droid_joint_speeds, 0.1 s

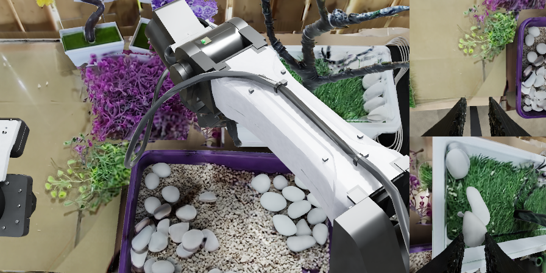R joints 33 119 104 -64 31 25, 415 -59 139, 41 -35 -84, 0 -92 38, 24. L joints 7 67 58 -61 10 9, 251 234 169, 36 -12 -93, -8 -99 10, 26. Camera 36 6 762, 46 0 -89, 0 -100 0

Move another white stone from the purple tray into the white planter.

[0.03, -0.04, 0.12, -0.23, -0.02, 0.05, 0.59, 0.00, 0.00, 0.00, 0.00, 0.00, 0.00, 0.72]
